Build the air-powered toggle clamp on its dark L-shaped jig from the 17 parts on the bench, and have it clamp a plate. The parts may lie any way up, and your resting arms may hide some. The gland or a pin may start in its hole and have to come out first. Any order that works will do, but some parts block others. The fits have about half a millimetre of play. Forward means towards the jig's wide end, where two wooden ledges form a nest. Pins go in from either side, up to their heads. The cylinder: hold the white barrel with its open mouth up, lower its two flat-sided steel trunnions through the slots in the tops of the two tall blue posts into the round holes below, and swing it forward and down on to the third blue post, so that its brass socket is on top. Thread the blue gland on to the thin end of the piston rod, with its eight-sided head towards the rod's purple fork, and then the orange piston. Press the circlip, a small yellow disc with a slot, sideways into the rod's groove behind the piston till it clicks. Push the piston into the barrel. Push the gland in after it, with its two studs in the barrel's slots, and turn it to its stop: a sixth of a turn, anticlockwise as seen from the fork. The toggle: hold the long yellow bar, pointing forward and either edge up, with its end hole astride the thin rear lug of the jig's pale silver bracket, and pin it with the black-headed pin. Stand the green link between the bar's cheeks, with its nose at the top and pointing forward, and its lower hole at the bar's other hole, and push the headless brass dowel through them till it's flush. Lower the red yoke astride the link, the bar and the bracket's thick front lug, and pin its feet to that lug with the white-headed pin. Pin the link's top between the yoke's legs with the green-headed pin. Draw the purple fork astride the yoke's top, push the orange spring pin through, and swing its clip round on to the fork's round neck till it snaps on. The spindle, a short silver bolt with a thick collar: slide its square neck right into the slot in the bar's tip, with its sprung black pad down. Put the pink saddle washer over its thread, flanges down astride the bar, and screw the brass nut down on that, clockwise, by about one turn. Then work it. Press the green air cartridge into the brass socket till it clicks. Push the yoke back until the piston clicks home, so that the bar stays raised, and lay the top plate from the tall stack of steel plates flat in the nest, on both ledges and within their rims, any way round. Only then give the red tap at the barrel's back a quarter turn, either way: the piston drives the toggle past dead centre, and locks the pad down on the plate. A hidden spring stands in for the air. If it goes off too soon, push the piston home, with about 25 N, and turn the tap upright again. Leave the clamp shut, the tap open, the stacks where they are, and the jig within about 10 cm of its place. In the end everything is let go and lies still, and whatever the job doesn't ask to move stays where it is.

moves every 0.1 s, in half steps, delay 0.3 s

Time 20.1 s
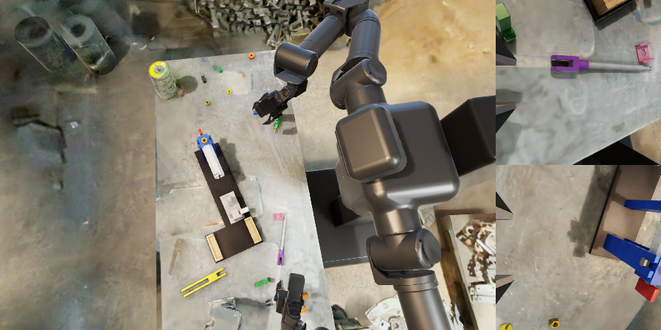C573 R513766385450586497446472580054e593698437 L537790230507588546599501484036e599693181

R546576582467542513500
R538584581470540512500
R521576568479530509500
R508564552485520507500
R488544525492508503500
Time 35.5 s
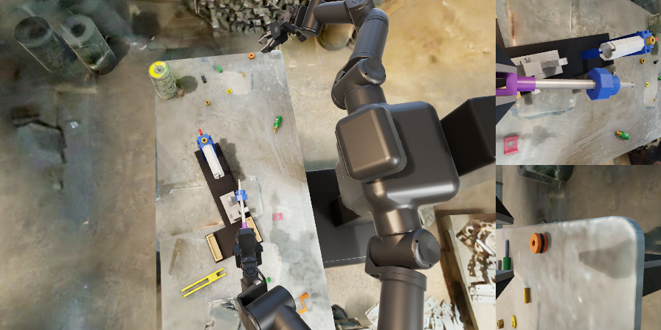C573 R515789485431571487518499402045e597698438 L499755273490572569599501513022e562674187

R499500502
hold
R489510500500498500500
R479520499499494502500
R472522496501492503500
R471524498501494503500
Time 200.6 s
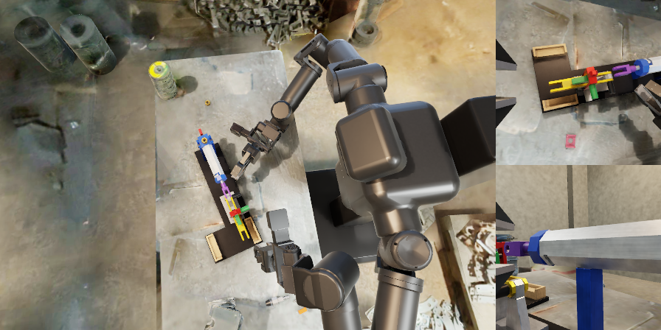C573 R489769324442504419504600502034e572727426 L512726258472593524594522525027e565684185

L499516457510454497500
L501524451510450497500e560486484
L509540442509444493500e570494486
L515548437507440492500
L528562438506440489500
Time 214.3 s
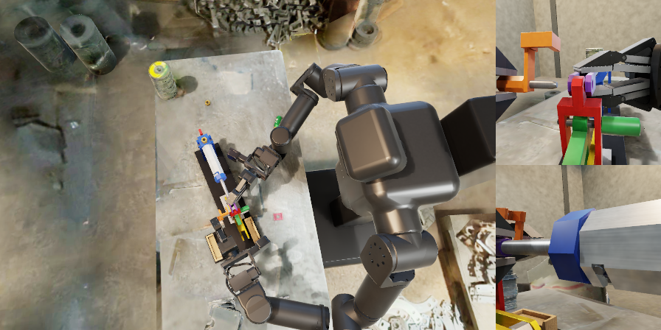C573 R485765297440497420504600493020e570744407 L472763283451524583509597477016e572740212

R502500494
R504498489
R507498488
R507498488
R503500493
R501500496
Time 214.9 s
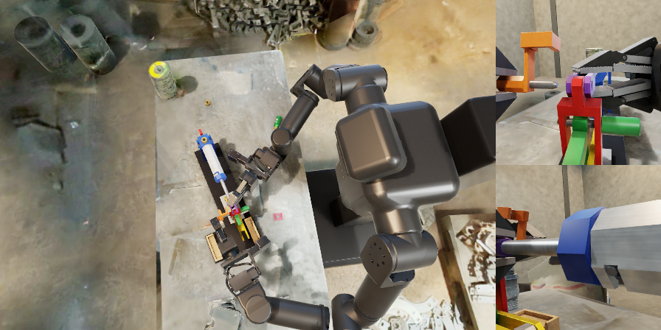C573 R486765296440497420504600493020e570744407 L472763283451524583509597477016e572740212

hold
hold
L504502500501498498490
L509504499
L514500503
L513496505
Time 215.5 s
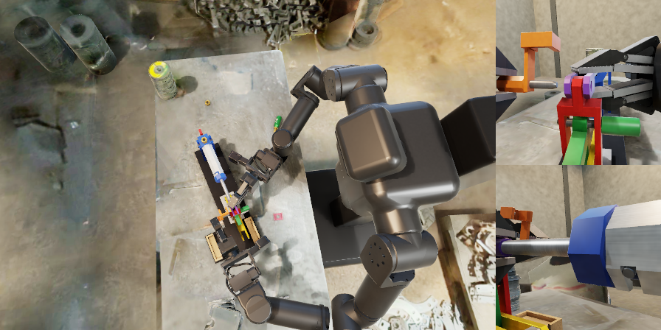C573 R487764295440497420504600493020e570745406 L472763283450525583510597477016e572740212

L514496508
L512496507
L514498508
L516500508
L512500507
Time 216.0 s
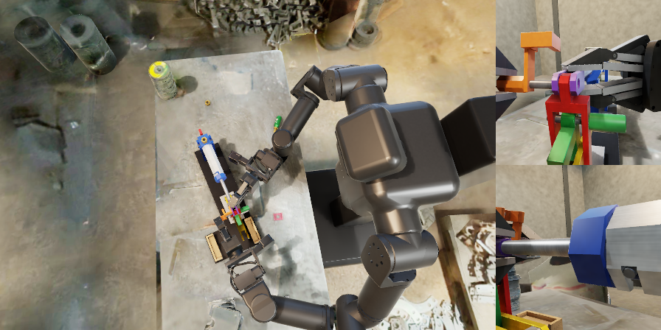C573 R487765295440497420504600493020e570745406 L475764283450525583510597477016e576741211

L506500502
L503500503
hold
hold
hold
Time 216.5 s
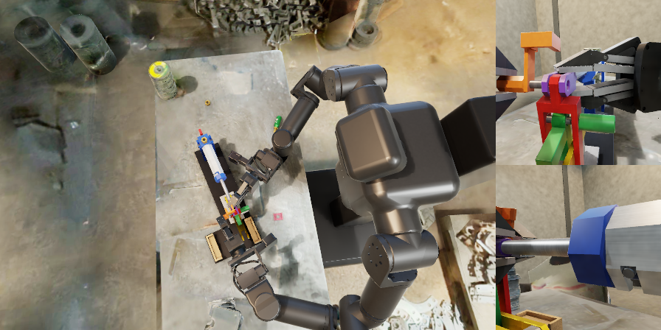C573 R487765295440497420504600493020e570745406 L477764284450524583510597478016e578741211

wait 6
R500500500500500500509 L506500502
L509502504498500499490
L509502504
L510502502
L512502502
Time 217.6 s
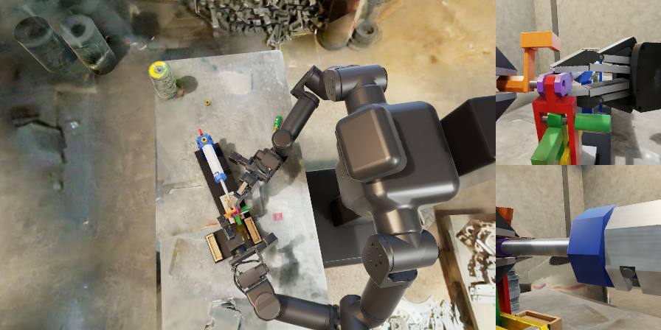C573 R487765295440497420504600493020e570745406 L478764285450524583510597478016e578741211

L513502505
L504500500
hold
hold
hold
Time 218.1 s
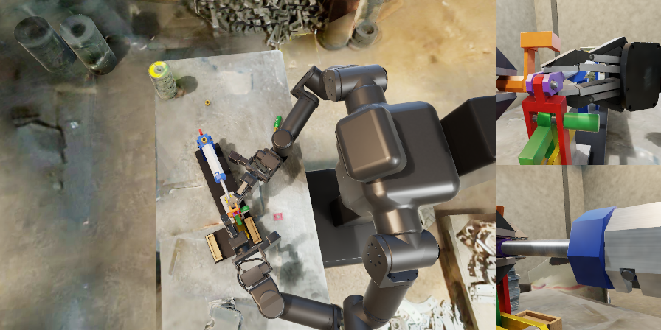C573 R487765295440497420504600493020e570745406 L480764286450525583510597477016e581742211

R500500500500500500514
R500500500500500500509
R500502500500500500505
R502504501
hold
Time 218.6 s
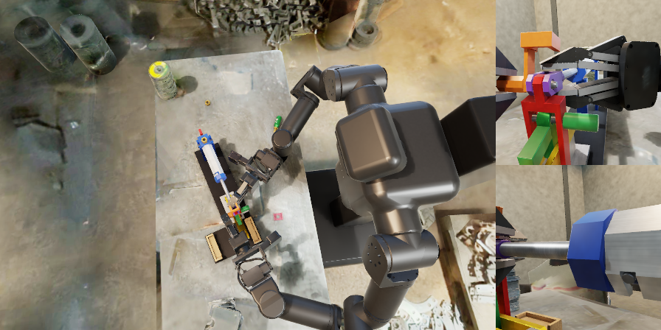C573 R486764295440496420503600493024e570745406 L481764286450525583510597477016e581742211

R502504501
R517504522
R533506542
R539510560
R539508566
R531508554
R523508541
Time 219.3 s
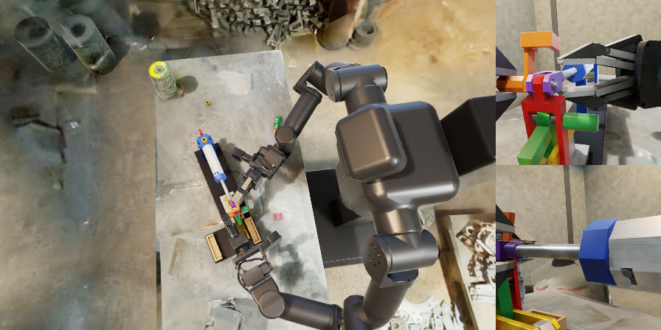C573 R491764299441495420503600492029e573742410 L481764286450525583510597477016e581742211

R509504521
R500504511
R496500505
R496500505
R495502507
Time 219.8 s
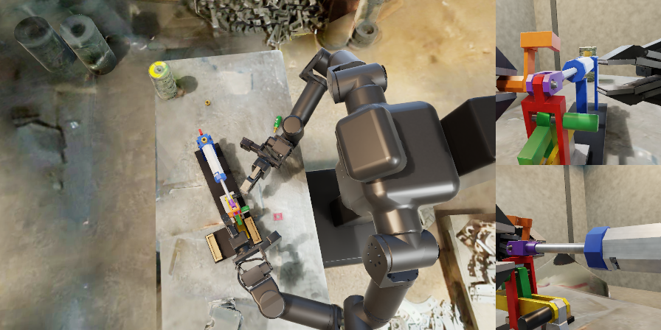C573 R498765308441496420503600492029e578736418 L481764286450525583510597477016e581742211

R495504507
R495504507
R496504505
R496504505
R496502505
R496502505
R496502505
R499504504
R499504504
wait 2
L501504498492496493490
L501506498486492486490
L503504499474496484490
L502504501466500483490
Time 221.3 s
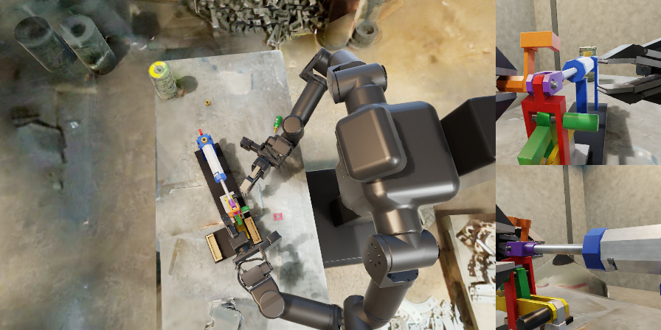C573 R497765309440496420503600492029e578735418 L481764286450527582512596476016e581742211

L500502500461502483490
L500502500461504483490
L499502502461504483490
L499502502461502483490
L499502502461502483490
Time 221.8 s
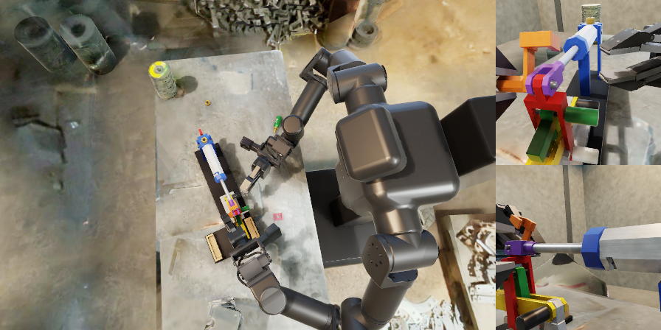C573 R497765309440496420503600493029e578735419 L481764286455555570526584452016e577740210

L499502502461502483490
L499502502461504483490
L499502502461504483490
L500504500460502483490
L500504500460502483490
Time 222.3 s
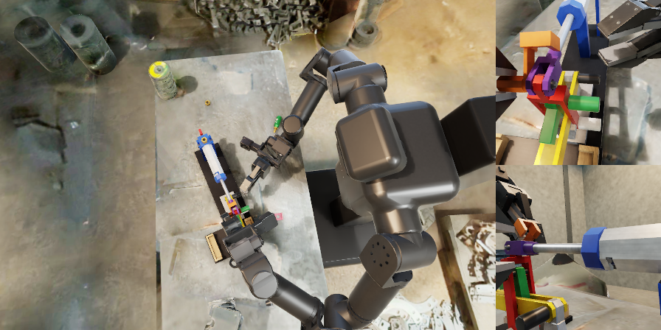C573 R497765309440496420503600493029e578735419 L481764286467582547537557426016e564737213

L499504502463502484490e435464518
L500504500466502483490e437456513
L500504500471502487490
L500504500478502491490
L500504500484502492490e470468501
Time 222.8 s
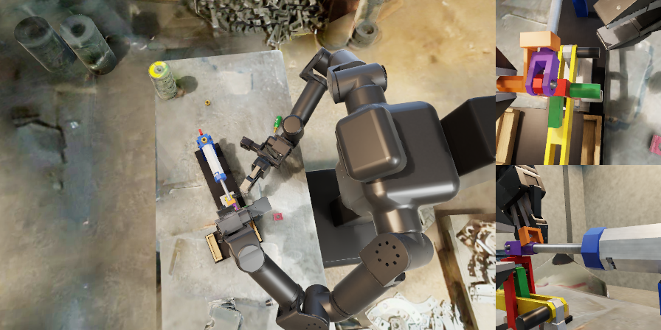C573 R497765309440496420503600493029e578735419 L481764286481597517542523412016e549732219

L500504500488500493490e470460495
L501504498487502495490
L500504500487502495490
L502504501488500493490
L502504501488500493490e473462498
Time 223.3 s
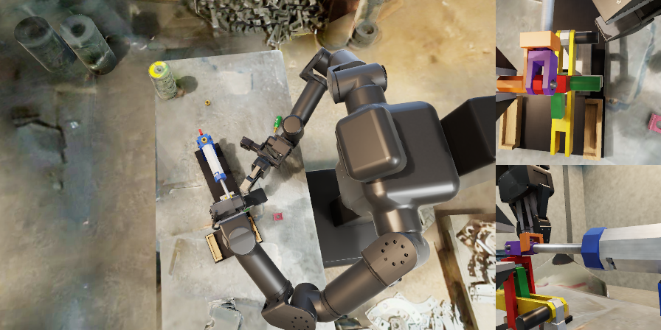C573 R497765309440496420503600493029e578735419 L481764286488599501542506409016e540724222

L502504501488500493490e470452495
L501502498487502495490
L502502501487502495490
L502504501487500495490
L502504501493500497490e485472501
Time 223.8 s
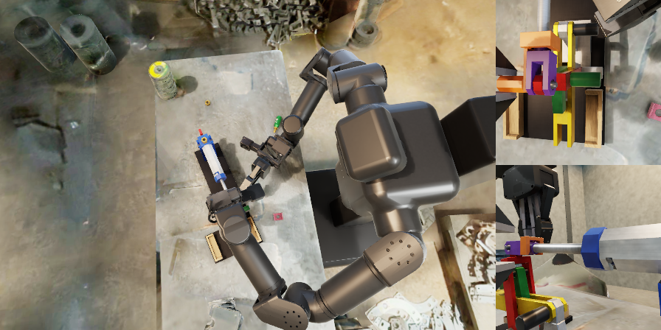C573 R497765309440496420503600493029e578735419 L481764286493599491541494409016e534718223

Le491480496
hold
hold
L502504501
hold
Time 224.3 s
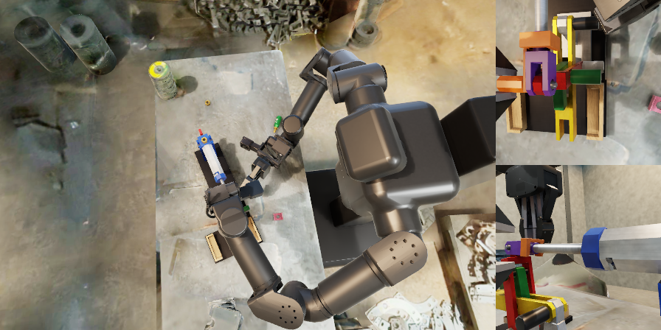C573 R497765309440496420503600493029e578735419 L481764286495599484541487410016e531713225

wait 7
L495500513498500506490
L486496527497500514490
L478500552500502511490e473474532
L474508567e464464549
L474512557502500501490
L480514548506500502490
L485514535507500503490
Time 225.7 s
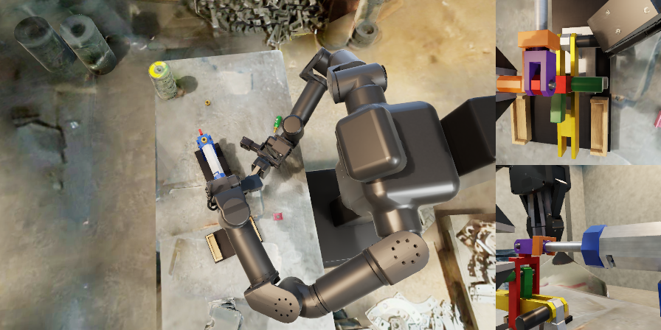C573 R497765309440496420503600493029e578735419 L477764292490598483541489410016e528711228

L489512528506500502490e487474512
L491512524506500502490e486470508
L488510519505502504490
L492512521507502505490
L491514522507500505490
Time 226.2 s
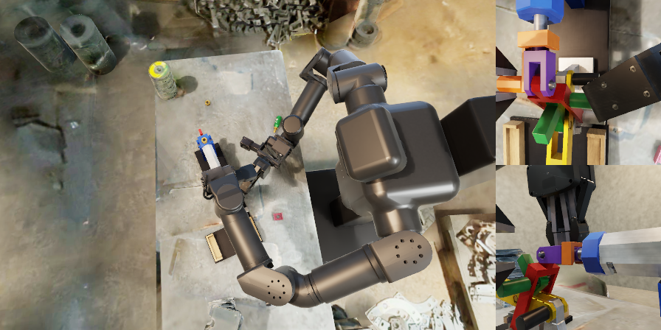C573 R497765309440496420503600493029e578735419 L473768302489599488542494409016e524708236

L496510516
L498504510e497490503
L500502511e496490500
L500502511
L500502511
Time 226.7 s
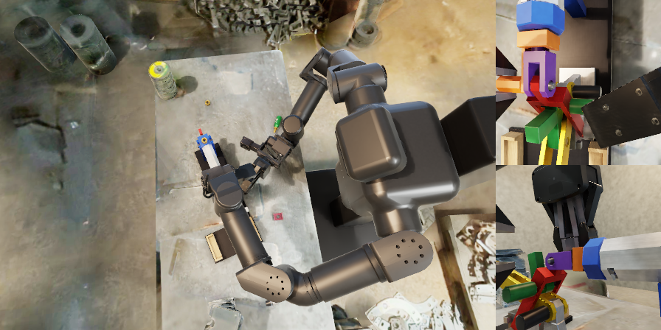C573 R497765309440496420503600493029e578735419 L471770304486599491542497409016e523707237

L500502511
L500502511
L500502511
L500502511
L500502511
L500502511
L500502511
L500502511
L500502511504502501514
L500502511504502501510
L501502509502500501507
L502498507
L500496506
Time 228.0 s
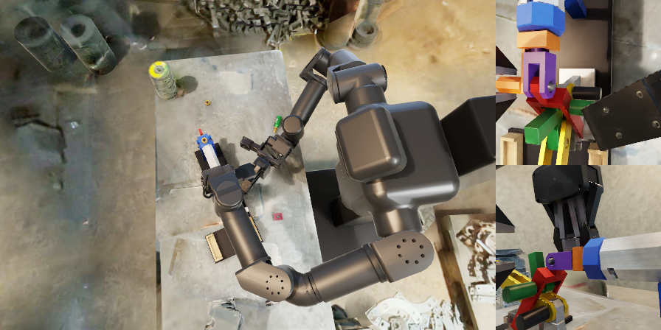C573 R497765309440496420503600493029e578735419 L471771305486599491542498409021e523706237

L500498504
L500498504
L500498506
L500496506
L500496504
L500496504
L500496506
L499498504
L499498504
L498496506
L476496495
L454496485
L450482468503506503500
L459470461505514504500
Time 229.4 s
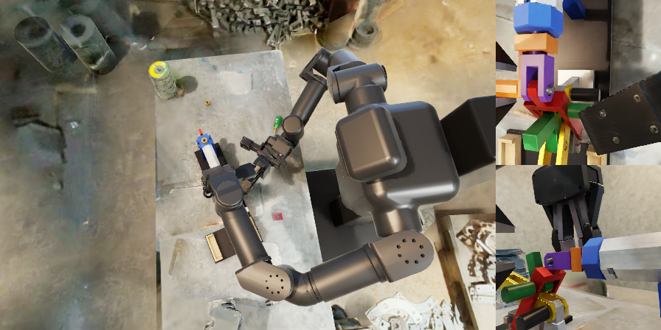C573 R497765309440496420503600493029e578735419 L471771305486599491542498409024e523705237

L489434449506532507524
L519404445507546511524
L539396453508554514516
L552404464508558514505
L560422471510560514500
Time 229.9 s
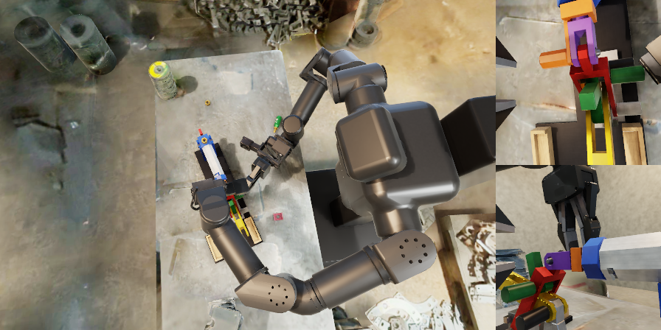C573 R497765309440496420503600493029e578735419 L465764294483598497525501403038e524699230

L564434477510560514500
L570454479508560514500
L573466483508560514500
L578486487508558512500
L581502490508558512500
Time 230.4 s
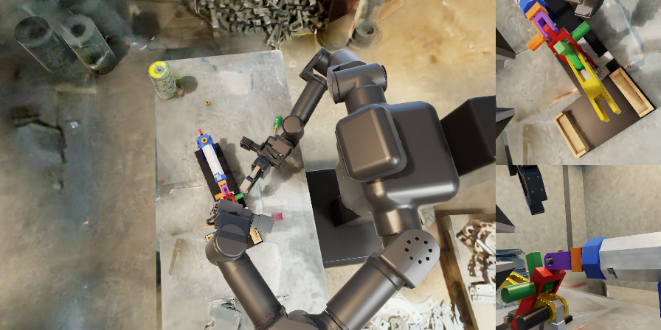C573 R497765309440496420503600493029e578735419 L481745285475596515470508405048e533690210

L586526494507560511500
L587540497507560511500
L583550501507550509500
L575554505508542507500
L567558508507536505500
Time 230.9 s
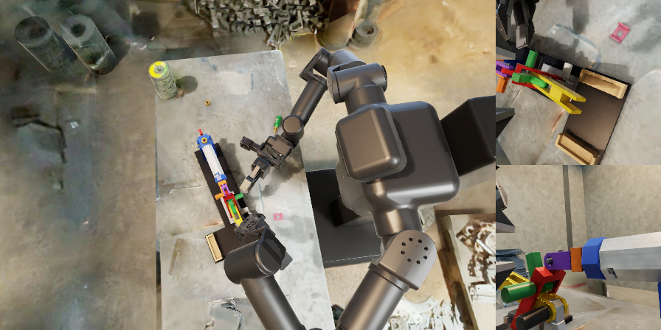C573 R497765309440496420503600493029e578735419 L501747280478592534424506435048e544694199

L559556507505530504500e550508470
L560564510505528504500e548492469
L562574506502530505500
L570586514504528501500
L571596516503526499500
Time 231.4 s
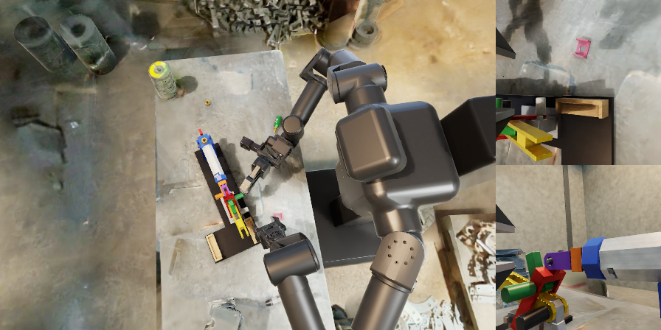C573 R497765309440496420503600493029e578735419 L515760281485588544407503462048e555705194

L565588516503520499500
L556574515503516499500
L532554516501508496500
L514540520
L500516517
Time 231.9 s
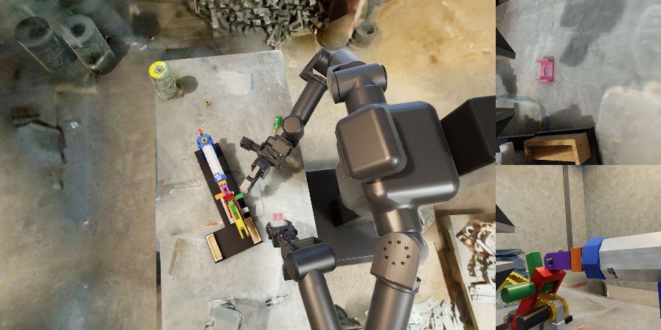C573 R497765309440496420503600493029e578735419 L529783283490587549401497485048e566709190

L502504507
L499498504
L500498504
L500498504
L500498504
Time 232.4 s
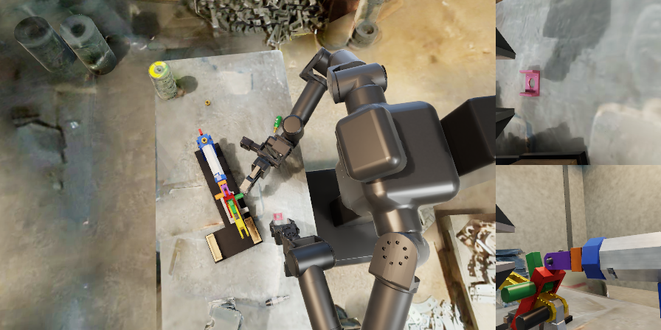C573 R497765309440496420503600493029e578735419 L532790285493587549401499487048e566713192

L500498504
L500498504
L499498502
L499498502
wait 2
L497522514
L495544526
L499552530
L500550528
L500540523
L502530518
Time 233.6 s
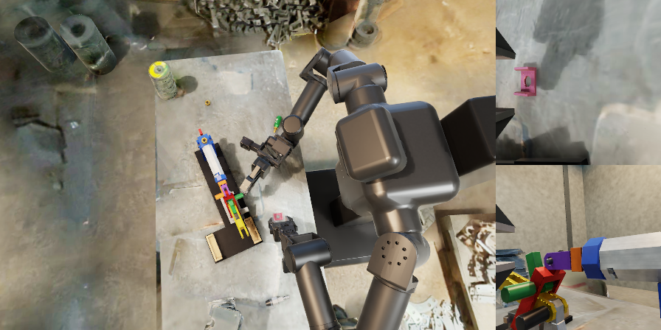C573 R497765309440496420503600493029e578735419 L531795289493587549401499487048e564716194

L501514509
L501504503
L500500500500500500460
L500500500500500500460
L500500500500500500463
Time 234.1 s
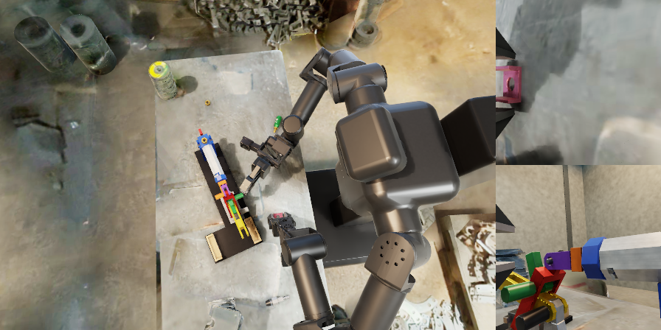C573 R497765309440496420503600493029e578735419 L531803293493587549401500487048e561721199

L500500500500500500465
L500500500500500500465
L500500500500500500465
hold
hold
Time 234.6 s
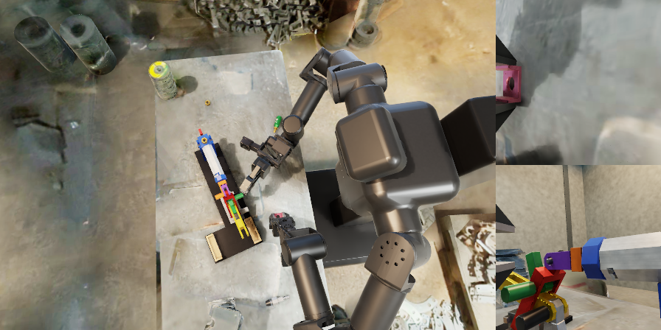C573 R497765309440496420503600493029e578735419 L531803293493587549401500487035e561721199

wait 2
L500476500
L500452500
L515452495500494489490
L537466488500486477490
L555472480498478465490
L567472476497472456490
L560470478495468456490
L552472477495466457490
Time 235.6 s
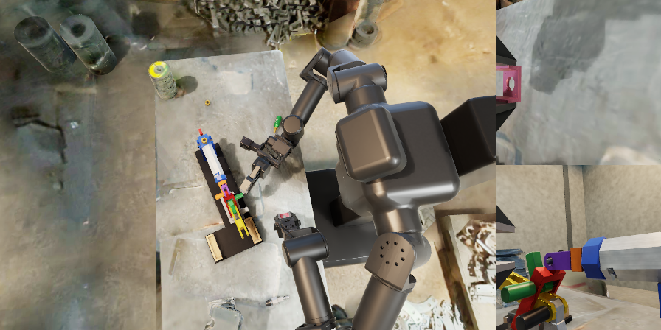C573 R497765309440496420503600493029e578735419 L539795291503588548403514480035e562720197

L541472481494464459490
L538474480491462460490
L530474482490460460490
L525474484490460458490e510474480
L518478486488460459490e509472482
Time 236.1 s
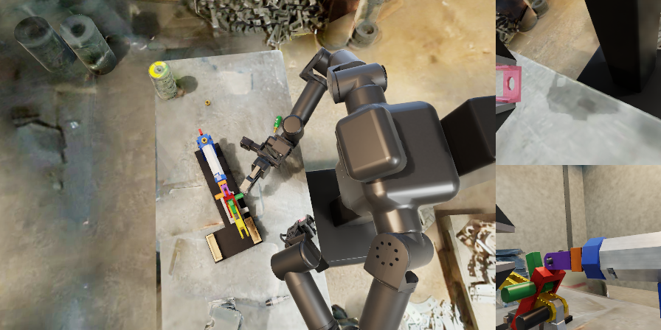C573 R497765309440496420503600493029e578735419 L555787287524584549427549452035e567720195

L511482483485460460490
L504486484487458461490
L497490484487458461490
L491494484485458460490
L487498484485458460490
